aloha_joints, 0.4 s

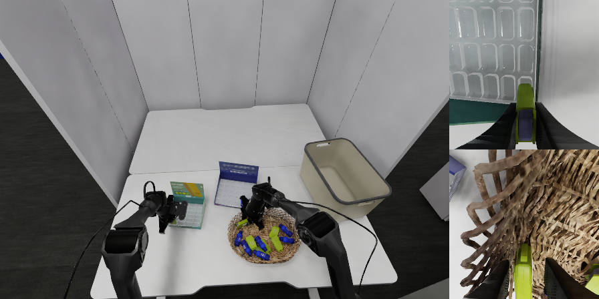R joints 27 128 -93 14 58 88, 371 -53 54, -5 24 -97, -91 -40 -6, 30. L joints -2 113 -72 -2 45 96, 394 285 64, 14 -3 -99, -98 16 -14, 14. Camera -90 43 994, 70 -1 -72, -5 -100 -3
[-0.027, 1.981, -1.250, -0.034, 0.781, 1.675, 0.14, 0.478, 2.235, -1.621, 0.249, 1.015, 1.534, 0.31]

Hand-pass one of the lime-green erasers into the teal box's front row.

[-0.030, 1.997, -1.231, -0.035, 0.740, 1.680, 0.00, 0.481, 2.252, -1.613, 0.271, 0.990, 1.518, 0.30]
